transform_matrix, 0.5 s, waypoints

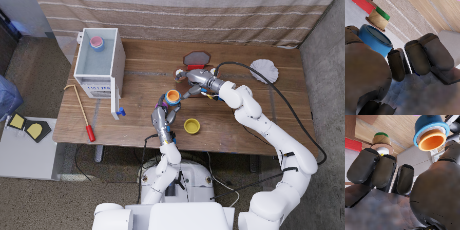R 551 4 304, -9 50 -86, -98 -18 0, 83, tips -61 -118 234, -63 -215 234, -22 -142 136, 2 -144 130, 17 -149 127. L 535 43 213, 79 -55 -27, 57 82 -1, 59, tips -78 136 216, -80 209 217, -40 149 120, -16 154 117, 1 158 112. Camera 50 49 1221, 38 0 -93, 2 -100 1
right matrix: 0.157 -0.983 -0.090 0.551 -0.850 -0.181 0.495 0.004 -0.503 -0.002 -0.864 0.304; gripper: 0.083; thumb: -0.061 -0.118 0.234; index: -0.063 -0.215 0.234; middle: -0.022 -0.142 0.136; ring: 0.002 -0.144 0.130; little: 0.017 -0.149 0.127
left matrix: -0.228 0.571 0.789 0.535 0.144 0.821 -0.553 0.043 -0.963 -0.012 -0.269 0.213; gripper: 0.059; thumb: -0.078 0.136 0.216; index: -0.080 0.209 0.217; middle: -0.040 0.149 0.120; ring: -0.016 0.154 0.117; little: 0.001 0.158 0.112

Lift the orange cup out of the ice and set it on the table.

right matrix: 0.157 -0.984 -0.089 0.551 -0.850 -0.180 0.496 0.004 -0.504 -0.002 -0.864 0.304; gripper: 0.085; index: -0.063 -0.214 0.234
left matrix: -0.228 0.566 0.792 0.540 0.145 0.824 -0.547 0.034 -0.963 -0.010 -0.270 0.211; gripper: 0.043
